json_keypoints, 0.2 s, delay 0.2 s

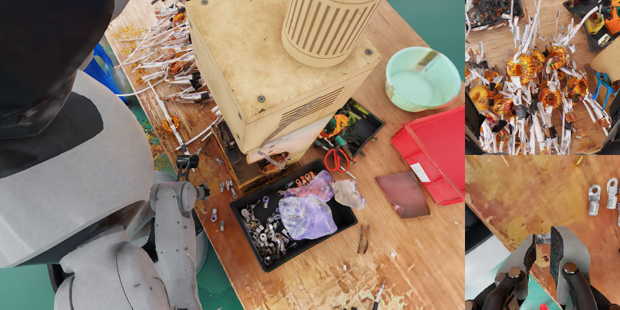R 179 -46 49, 28 15 -95, 86 -48 18, 13. L 461 347 411, 81 -22 -55, -26 -96 0, 121. Camera 180 -269 996, 16 29 -94, 88 -48 0
{"right": {"points": [145.3, -62.9, 163.0, 165.3, -37.6, 46.2, 193.5, -53.4, 52.3]}, "left": {"points": [364.3, 373.5, 476.7, 442.5, 279.5, 410.6, 479.7, 415.1, 411.3]}}

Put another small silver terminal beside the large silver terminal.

{"right": {"points": [125.7, -98.8, 151.9, 151.1, -77.1, 36.2, 168.2, -86.7, 39.9]}}
